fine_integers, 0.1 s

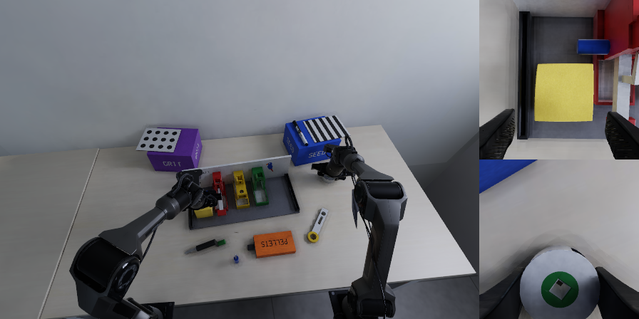R 478 -362 17, 25 -9 -97, -32 -95 0, 55. L 337 159 116, 35 3 -94, 9 -100 0, 75. Camera -77 17 874, 62 -1 -79, -6 -100 -3
47766,-36184,1696,30279,-5048,4023,5550,33712,15885,11605,-30754,-1399,-5505,7461

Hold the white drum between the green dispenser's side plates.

47680,-36183,2812,30279,-5048,4023,2896,33702,15906,11601,-30751,-1401,-5504,7582
